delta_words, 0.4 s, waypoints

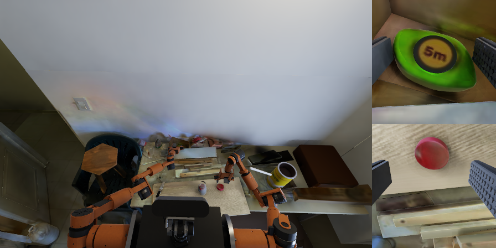R 281 1196 481, 1 100 0, -100 1 4, 71. L -69 1297 857, 12 67 73, 99 -14 -3, 71. Camera 1319, 1 75 66, 100 -1 0

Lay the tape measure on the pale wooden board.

R right 0 tipaway 0 open 2 L left 2 down 1 tipaway 0 close 9
